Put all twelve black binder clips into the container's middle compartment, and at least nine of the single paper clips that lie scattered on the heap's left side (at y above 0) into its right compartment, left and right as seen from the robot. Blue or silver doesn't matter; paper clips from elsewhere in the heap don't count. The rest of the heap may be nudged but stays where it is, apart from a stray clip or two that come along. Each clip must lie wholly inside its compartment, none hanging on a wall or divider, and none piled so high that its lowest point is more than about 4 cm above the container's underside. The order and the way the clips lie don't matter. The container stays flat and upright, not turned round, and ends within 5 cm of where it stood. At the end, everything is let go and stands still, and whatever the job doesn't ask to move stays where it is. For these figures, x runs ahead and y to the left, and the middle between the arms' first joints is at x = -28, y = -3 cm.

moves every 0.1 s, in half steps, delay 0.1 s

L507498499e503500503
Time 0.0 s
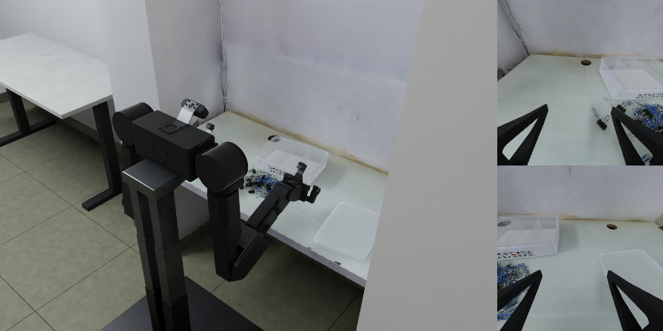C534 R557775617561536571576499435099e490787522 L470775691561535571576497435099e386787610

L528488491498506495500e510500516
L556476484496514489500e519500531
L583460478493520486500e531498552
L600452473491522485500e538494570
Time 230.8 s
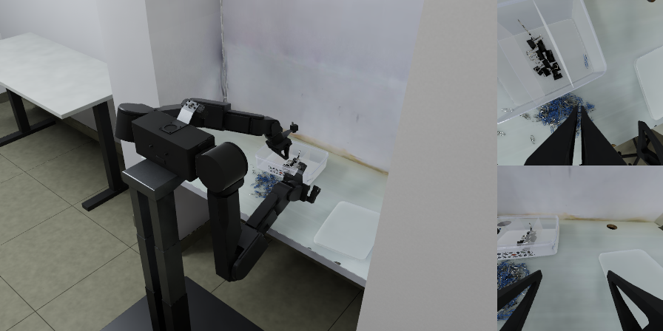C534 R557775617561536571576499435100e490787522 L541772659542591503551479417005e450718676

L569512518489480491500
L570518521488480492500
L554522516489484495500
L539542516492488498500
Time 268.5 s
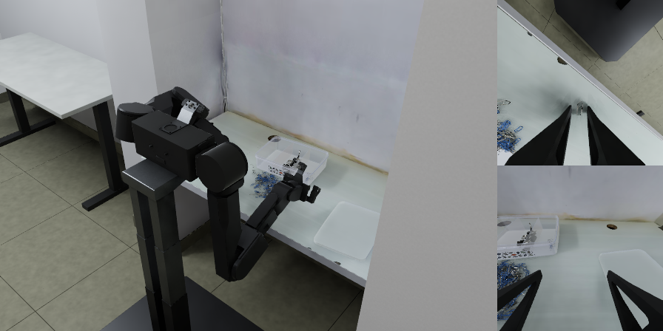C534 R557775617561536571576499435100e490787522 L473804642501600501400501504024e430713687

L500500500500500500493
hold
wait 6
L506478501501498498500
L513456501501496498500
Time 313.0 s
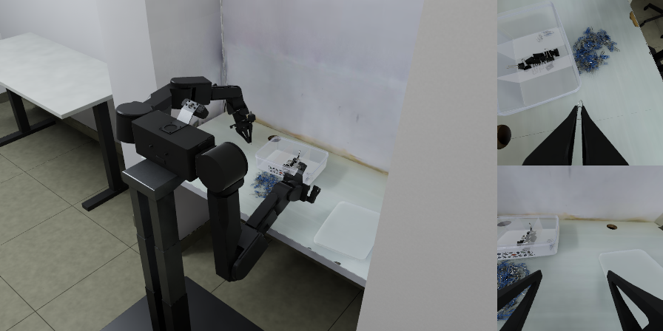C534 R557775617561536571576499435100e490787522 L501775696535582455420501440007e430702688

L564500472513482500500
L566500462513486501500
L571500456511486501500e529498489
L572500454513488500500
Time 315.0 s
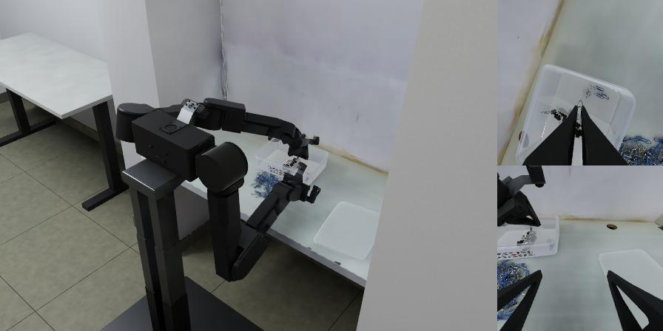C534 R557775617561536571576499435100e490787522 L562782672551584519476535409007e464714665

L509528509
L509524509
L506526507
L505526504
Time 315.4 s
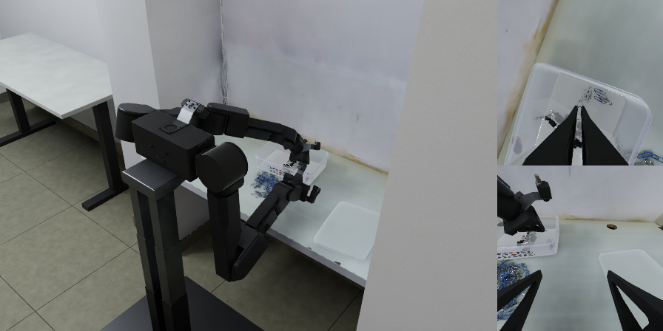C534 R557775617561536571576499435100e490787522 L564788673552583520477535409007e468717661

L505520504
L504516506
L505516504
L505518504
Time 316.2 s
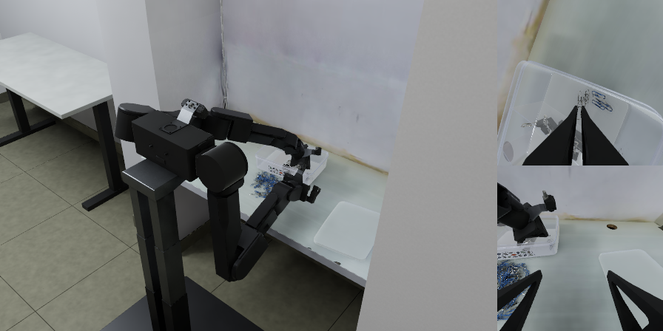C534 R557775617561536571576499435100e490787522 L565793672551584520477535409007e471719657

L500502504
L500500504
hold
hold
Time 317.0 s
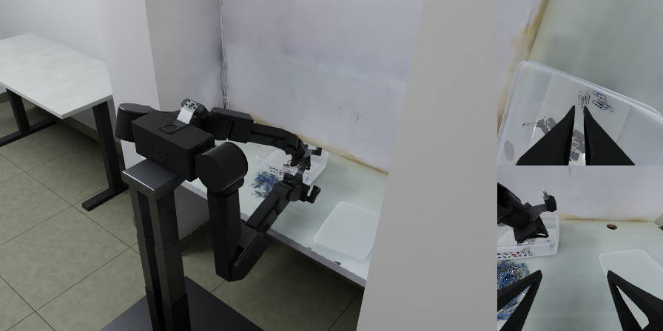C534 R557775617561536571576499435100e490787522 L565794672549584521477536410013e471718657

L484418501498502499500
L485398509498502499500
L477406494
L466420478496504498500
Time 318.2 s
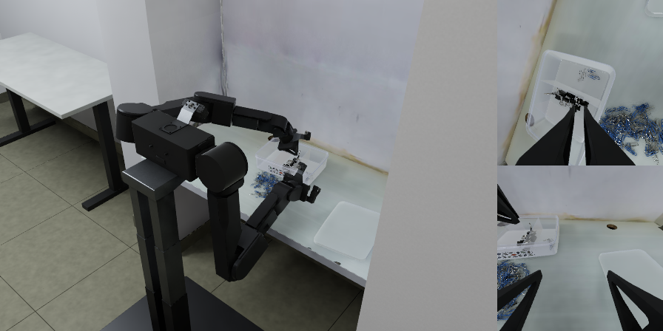C534 R557775617561536571576499435100e490787522 L550772669545587519474534409014e454711675

L487482499
L494484499
L499486502
L501488503
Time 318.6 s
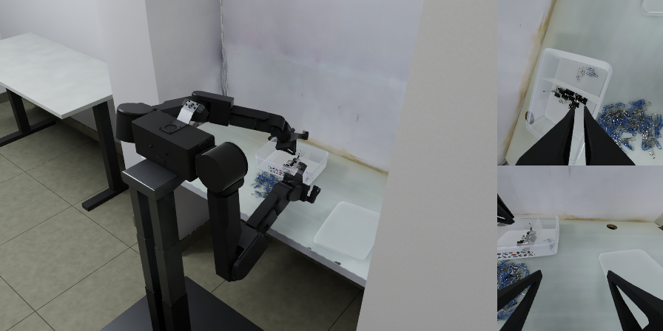C534 R557775617561536571576499435100e490787522 L548771668545587519474533409014e452711676

L501488503
L500490504
L500492504
L500492504
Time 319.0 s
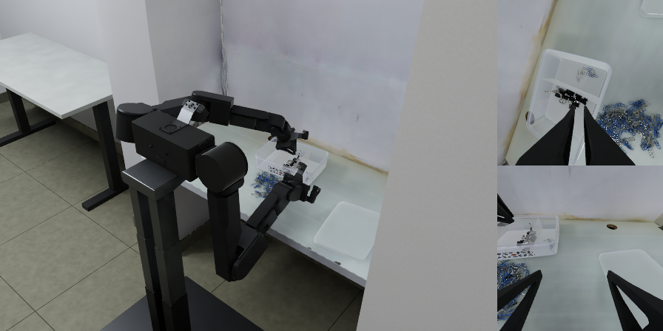C534 R557775617561536571576499435100e490787522 L548770668546587519474533409014e452710677

L500492504
L500492504
L500494504
hold
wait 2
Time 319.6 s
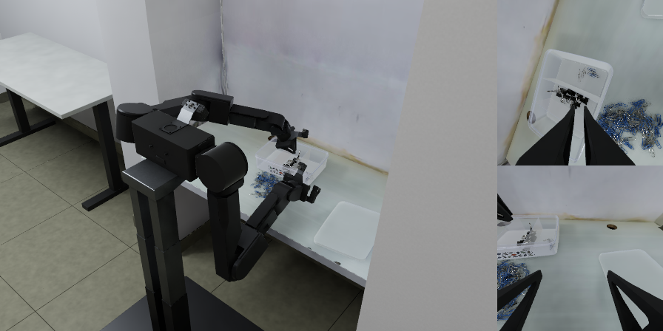C534 R557775617561536571576499435100e490787522 L548770668546587519475534409014e451710677

hold
hold
hold
hold
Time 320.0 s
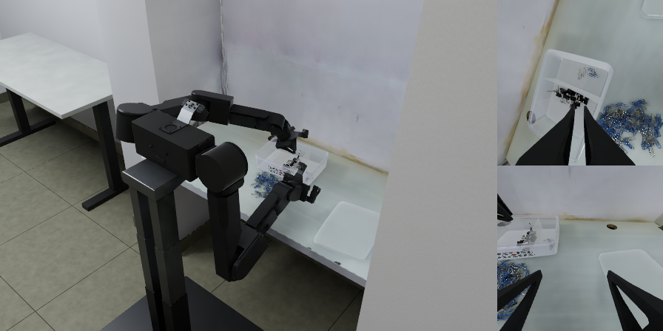C534 R557775617561536571576499435100e490787522 L548770668546587519475534409014e451710677

hold
hold
hold
hold
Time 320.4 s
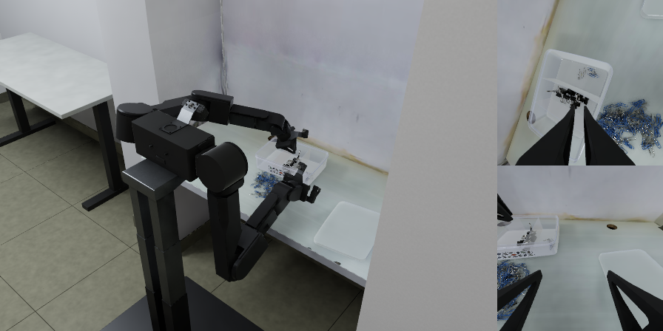C534 R557775617561536571576499435100e490787522 L548770668546587519475534409014e451710677

hold
hold
hold
hold
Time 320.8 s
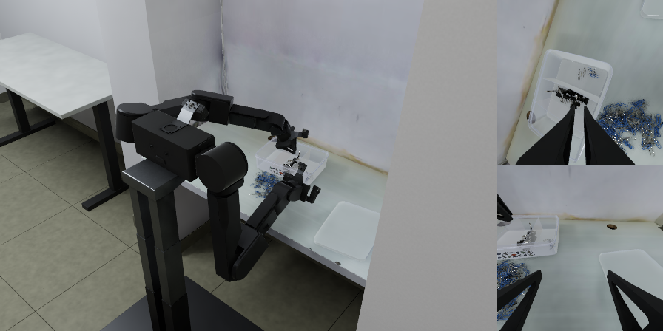C534 R557775617561536571576499435100e490787522 L548770668546587519475534409014e451710677

done
